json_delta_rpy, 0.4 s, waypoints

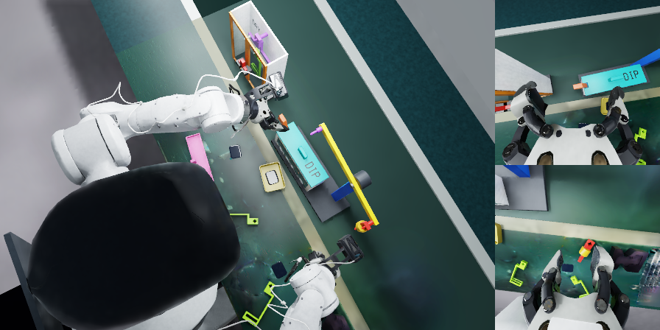R 374 -200 115, 38 7 -92, 11 -99 -3, 54. L 457 250 206, 79 -11 -60, -14 -99 0, 120. Camera 187 -75 1213, 10 21 -97, 90 -45 0

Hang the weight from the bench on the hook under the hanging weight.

{"right": {"position": {"x": -9.4, "y": -13.9, "z": -23.3}, "rotation": {"roll": -2.9, "pitch": 14.8, "yaw": -5.7}}}
